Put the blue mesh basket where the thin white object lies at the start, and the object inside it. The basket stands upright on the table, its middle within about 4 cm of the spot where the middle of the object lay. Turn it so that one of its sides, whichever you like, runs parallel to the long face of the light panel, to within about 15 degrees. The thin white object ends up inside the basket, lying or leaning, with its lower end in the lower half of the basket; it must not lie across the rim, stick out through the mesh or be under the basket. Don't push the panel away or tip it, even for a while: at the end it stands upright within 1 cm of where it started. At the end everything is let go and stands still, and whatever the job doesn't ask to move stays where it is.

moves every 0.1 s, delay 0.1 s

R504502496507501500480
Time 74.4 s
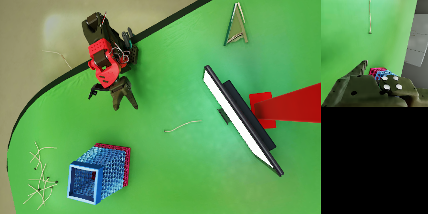C572 R442615257528561426475579555115

R508501492511502499480
R510503491515502499468
R511503490515502500479
R511504490515502500471
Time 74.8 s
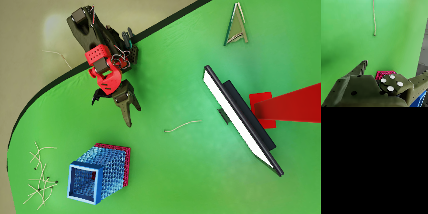C572 R445618254525576440478565573080

R512504490513503500481
R512506490514503501475
R512507490514503502484
R510508492513504502479
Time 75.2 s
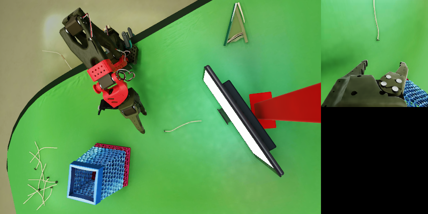C572 R448621251520588456482547586049

R509507493510503502487
R508505494508502501492
R508504495506502501489
R507503495504501501491
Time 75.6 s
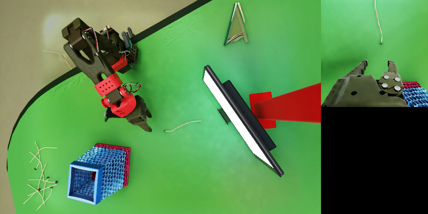C572 R451625249515594469486534593034

R507502495504501501494
R506502495504502501500
R507502495503501501500
R505500496
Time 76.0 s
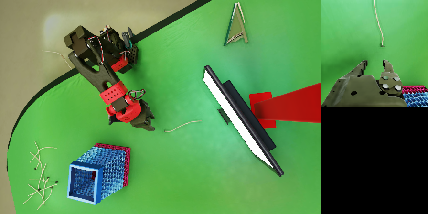C572 R452627248512596476488526596028

R504499497
R503497498
R503496498
R503496497
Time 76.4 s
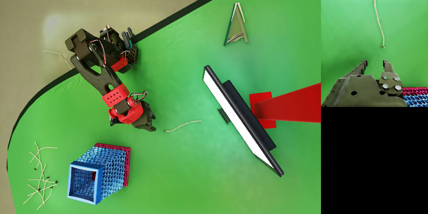C572 R452627248512597477488524596028

R503496497
R504496497
R503496497
R503496497
R503496498
R503496498
R503496497
R503497497
R503496498
R503496498
R503496498
R503496498
R503496497
R503497498
R503496498
R503496497
R503496497
R503496498
R503496497
R503496498
R503496498
R506500494505500502500
R508502489511500506500
R510504486512499507500
R510506487512499507500
R507510490508499504500
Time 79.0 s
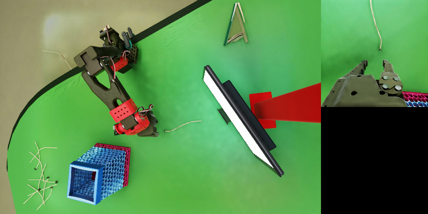C572 R454629244502600496488504599028

R505512494503499502500
R504510497502499501500
R504507496
R504505497500499500500
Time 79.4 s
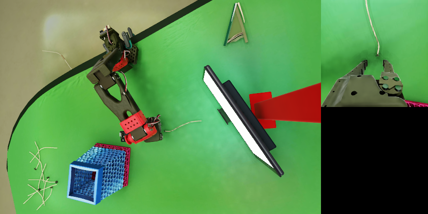C572 R455635243499600502488498599028

R504502495500499500495
R504500494499499499495
R504501494498499499495
R503501493498500499495
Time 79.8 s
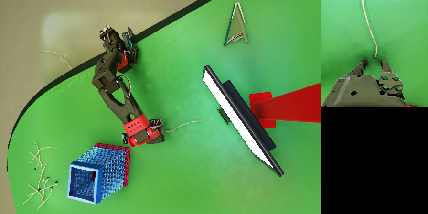C572 R456636241498600503488497599023

R502502496499500499495
R502502498499499499495
R501502499499500499495
R501501499499500499495
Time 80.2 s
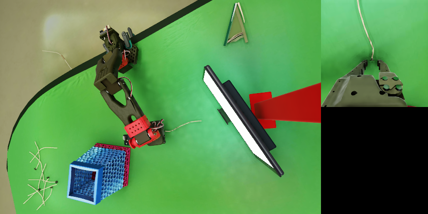C572 R456636240499600501488499599017

R500501500500500500495
R500501500500499500495
R500500499500500500495
R501500500500499500495
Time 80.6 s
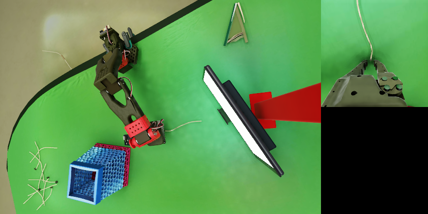C572 R456636240499600501488499599010

R501500499499499500495
R501500499499500500495
R500500499499500500495
R500501500500499500495
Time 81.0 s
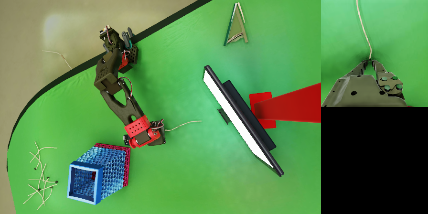C572 R456636240499600501488499599009

R501500499500499500507
hold
hold
hold
hold
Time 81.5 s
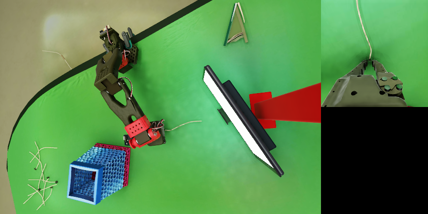C572 R456636240499600501488499599009

R499480498494501497500
R498461495489501494500
R498446490483498492500
R498444489481494492500
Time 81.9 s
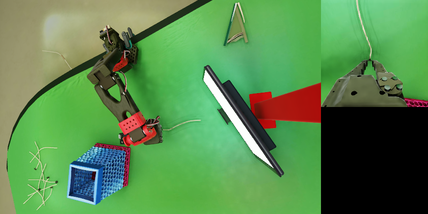C572 R457626239504599491486510598009

R495453492483490495500
R492460491483489496500
R492466492484487499500
R492468493484486500500
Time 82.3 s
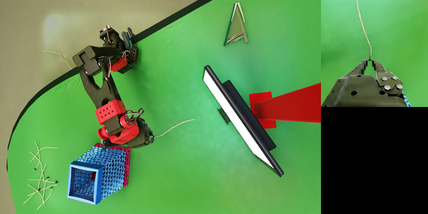C572 R455611236512595472469530590009

R492469493484487501500
R492469493484488502500
R492469493484488503500
R492468492483488503500
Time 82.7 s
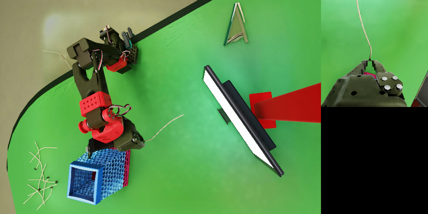C572 R452601234516589458451544575009

R491468493483489504500
R492469493483489505500
R491468494483490506500
R491469494483490507500
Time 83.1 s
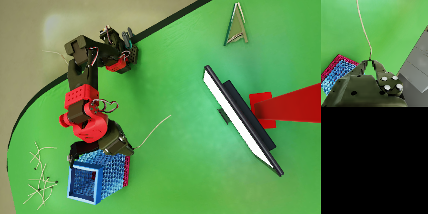C572 R450591231518581444435553555009

R491469494483491507500
R490469494483492508500
R488471493483493509500
R486474492484494510500
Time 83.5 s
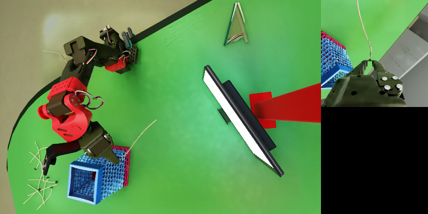C572 R446579228519568429423555532009

R484477491484496511500
R482478490483498510500
R479479488482500511500
R477479487482501511500
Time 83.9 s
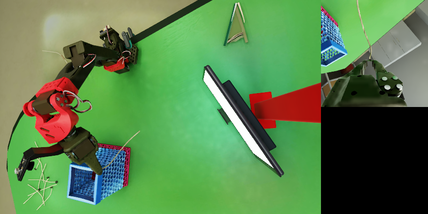C572 R440572223514555417413547516009

R475482486483503512500
R473484486483504512500
R471489485484505512500
R469488486484507512500
